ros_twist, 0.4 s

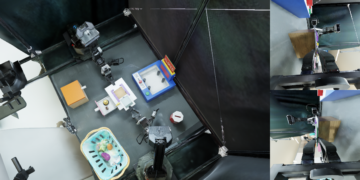R 63 -89 100, -8 100 0, 1 0 -100, 5. L 47 94 94, 10 -100 0, 0 0 100, 4. Camera -33 -301 1193, 15 26 -95, 86 -50 0

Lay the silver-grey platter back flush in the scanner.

right_twist: {linear: {x: 0.001, y: 0.013, z: 0.001}, angular: {x: 0.00, y: 0.00, z: 0.00}}
right_gripper: {position: 0.000}
left_twist: {linear: {x: 0.000, y: 0.000, z: 0.000}, angular: {x: 0.00, y: 0.00, z: 0.00}}
left_gripper: {position: 0.000}
